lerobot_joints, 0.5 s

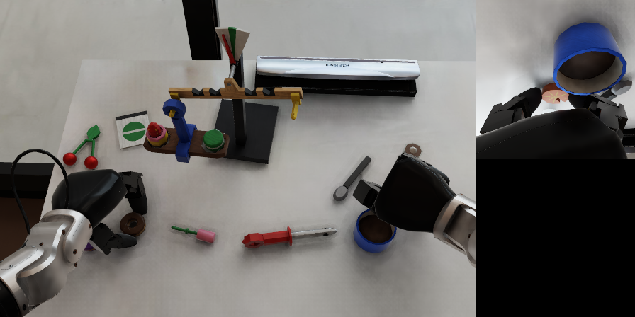R joints -38 -58 65 32 -68 -7 -48, 330 -228 12, 49 -14 -86, 27 96 0, 32, tips -13 58 126, -14 99 124, -48 37 56. L joints -31 57 -56 -3 5 27 9, 299 139 12, -13 -49 -86, 96 -26 0, 32, tips 23 65 122, 27 106 128, 51 42 48. Camera -3 -26 708, 50 2 -87, -2 -100 -4
{"right_j1.pos": -37.6, "right_j2.pos": -58.5, "right_j3.pos": 65.4, "right_j4.pos": 32.3, "right_j5.pos": -67.9, "right_j6.pos": -6.5, "right_j7.pos": -47.5, "right_grip.pos": 34, "right_thumb_x.pos": -13.5, "right_thumb_y.pos": 58.3, "right_thumb_z.pos": 125.8, "right_index_x.pos": -14.5, "right_index_y.pos": 98.7, "right_index_z.pos": 123.6, "right_middle_x.pos": -48.0, "right_middle_y.pos": 36.6, "right_middle_z.pos": 56.2, "left_j1.pos": -31.0, "left_j2.pos": 56.8, "left_j3.pos": -55.7, "left_j4.pos": -3.4, "left_j5.pos": 4.5, "left_j6.pos": 26.6, "left_j7.pos": 8.9, "left_grip.pos": 34, "left_thumb_x.pos": 23.2, "left_thumb_y.pos": 65.3, "left_thumb_z.pos": 122.1, "left_index_x.pos": 26.5, "left_index_y.pos": 106.2, "left_index_z.pos": 127.8, "left_middle_x.pos": 50.8, "left_middle_y.pos": 42.5, "left_middle_z.pos": 47.6}

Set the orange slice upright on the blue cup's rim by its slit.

{"right_j1.pos": -37.5, "right_j2.pos": -58.5, "right_j3.pos": 65.4, "right_j4.pos": 32.2, "right_j5.pos": -67.9, "right_j6.pos": -6.5, "right_j7.pos": -47.5, "right_grip.pos": 26, "right_thumb_x.pos": -13.6, "right_thumb_y.pos": 57.6, "right_thumb_z.pos": 125.9, "right_index_x.pos": -14.6, "right_index_y.pos": 99.2, "right_index_z.pos": 123.7, "right_middle_x.pos": -48.0, "right_middle_y.pos": 36.6, "right_middle_z.pos": 56.1, "left_j1.pos": -31.0, "left_j2.pos": 56.8, "left_j3.pos": -55.7, "left_j4.pos": -3.4, "left_j5.pos": 4.5, "left_j6.pos": 26.6, "left_j7.pos": 8.9, "left_grip.pos": 54, "left_thumb_x.pos": 24.8, "left_thumb_y.pos": 60.3, "left_thumb_z.pos": 122.7, "left_index_x.pos": 27.5, "left_index_y.pos": 110.1, "left_index_z.pos": 128.5, "left_middle_x.pos": 50.8, "left_middle_y.pos": 42.5, "left_middle_z.pos": 47.5}
